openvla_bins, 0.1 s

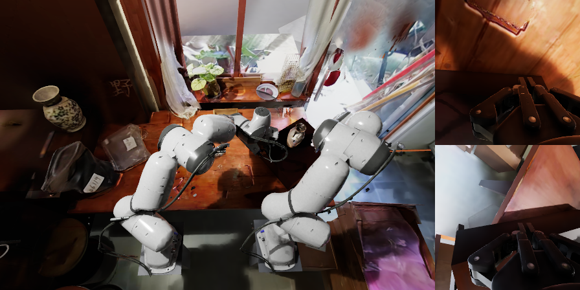R 607 104 1260, -35 64 69, -77 23 -59, 11. L 245 42 1307, 12 57 81, -54 -65 53, 10. Camera 1203, -1 -52 -85

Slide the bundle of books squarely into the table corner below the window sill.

128 127 128 128 129 129 30 128 126 129 129 128 130 30
